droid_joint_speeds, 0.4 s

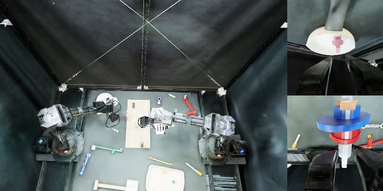R joints -15 13 -4 -4 101 -13, 100 -143 178, -1 -37 -93, 100 -1 0, 22. L joints 31 8 31 40 61 62, 283 259 78, 46 32 -83, -58 81 0, 24. Camera -218 11 1249, 43 -1 -90, 2 -100 2

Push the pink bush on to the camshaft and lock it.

[-0.18, 0.46, -1.02, 0.09, 0.14, -0.20, 1.00, 0.00, 0.00, 0.00, 0.00, 0.00, 0.00, 0.60]
